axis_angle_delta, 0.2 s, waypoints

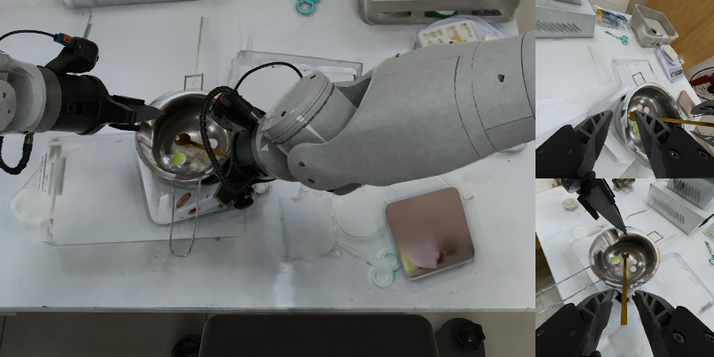R 376 96 143, 32 44 -84, 81 -59 0, 32. L 456 221 124, 33 -57 -76, -45 -80 40, 32. Camera -4 0 943, 41 6 -91, 2 -100 -6

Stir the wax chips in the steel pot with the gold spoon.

right position: 0.0 0.1 -0.3; rotation: -0.97 -0.09 0.22 0.1; gripper: 2.7
left position: -0.1 -0.1 -0.3; rotation: -0.11 0.99 -0.11 0.2; gripper: 2.8
